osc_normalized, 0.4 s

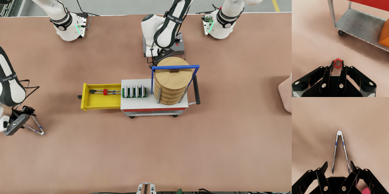R 633 -668 27, -2 0 -100, 80 -59 -1, 85. L 322 111 17, 41 25 -88, 52 -85 0, 32. Camera 829 27 933, -35 -2 -94, 0 100 -2

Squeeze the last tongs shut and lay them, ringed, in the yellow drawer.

[-0.003, 0.000, -0.017, 0.000, 0.000, 0.000, -0.91, 0.000, 0.000, 0.000, 0.000, 0.000, 0.000, 0.99]
